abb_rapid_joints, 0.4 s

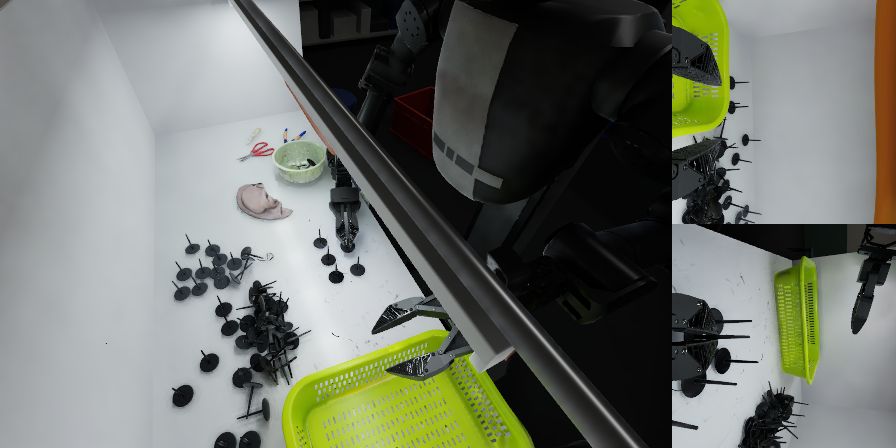R joints 16 -48 33 -90 -23 -33 34, 270 -99 44, 38 90 -21, 92 -38 0, 4. L joints 44 9 8 -149 11 26 -5, 382 228 207, 95 -16 -27, -17 -99 -1, 56. Camera 531 371 700, -29 -61 -74, -90 43 0
T_ROB_R: MoveAbsJ [15.6,-47.8,33.1,-90.5,-23.4,-32.9,33.7], vmax, fine, tool0;
T_ROB_R: g_MoveTo 3.7;
T_ROB_L: MoveAbsJ [44.2,9.5,8.1,-148.8,11.4,26.0,-4.9], vmax, fine, tool0;
T_ROB_L: g_MoveTo 56.0;

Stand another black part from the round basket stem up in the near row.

T_ROB_R: MoveAbsJ [14.9,-46.3,33.5,-88.2,-22.7,-33.9,34.3], vmax, fine, tool0;
T_ROB_R: g_MoveTo 0.0;
T_ROB_L: g_MoveTo 55.8;
